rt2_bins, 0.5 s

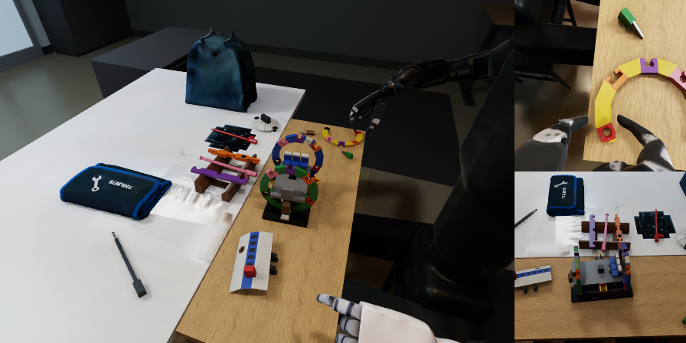R 300 -341 28, -6 49 -87, 99 12 0, 30, tips 9 90 176, 9 141 189, -6 89 119, -24 94 123, -44 99 121. L 299 366 146, 79 -36 -49, 61 40 69, 22, tips -13 103 175, -12 149 179, 3 103 116, 23 104 115, 41 111 118. Camera 312 608 570, 28 -72 -63, -93 -36 0

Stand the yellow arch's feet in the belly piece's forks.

0 129 131 122 129 128 131 145 128 128 128 128 128 128 128 128 128 128 128 128 128 128 128 128 128 127 128 128 127 176 128 128 128 128 128 128 128 128 128 128 128 128 128 128 128
